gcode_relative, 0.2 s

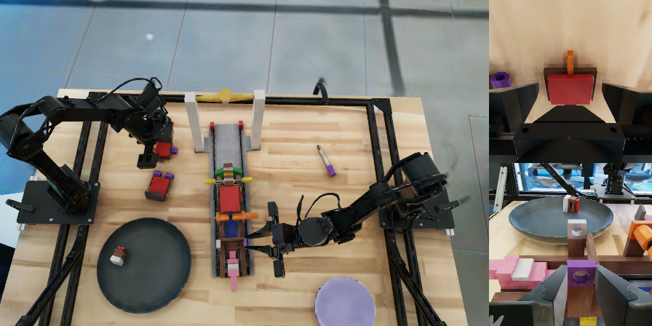R -117 -30 95, -7 96 -25, 100 7 0, 20. L 184 240 19, -1 -31 -95, 100 -5 0, 77. Camera -307 -1 1037, 40 -1 -92, 1 -100 2

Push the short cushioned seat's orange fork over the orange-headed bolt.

T1 G91 G1 X0.0 Y0.0 Z0.0 A0.0 B0.0 C0.0 S0.0
T2 G91 G1 X-0.5 Y0.3 Z-1.9 A0.0 B0.3 C0.1 S36.9
